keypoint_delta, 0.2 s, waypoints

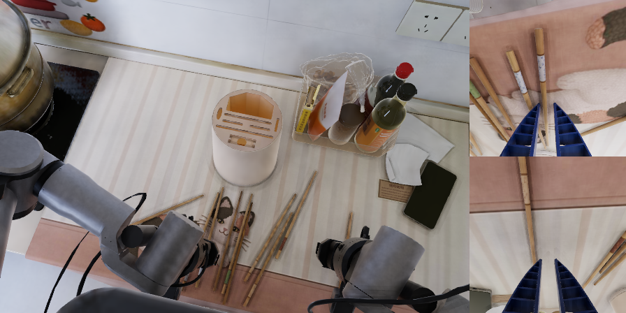R 227 829 113, 5 98 21, -97 0 26, 18. L -88 860 133, 6 98 20, -95 0 32, 19. Camera 875, 0 93 38, 100 0 0

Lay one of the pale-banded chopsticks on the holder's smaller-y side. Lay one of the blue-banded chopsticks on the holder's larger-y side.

R521509485495499501504499499 L500503499506500500497500503
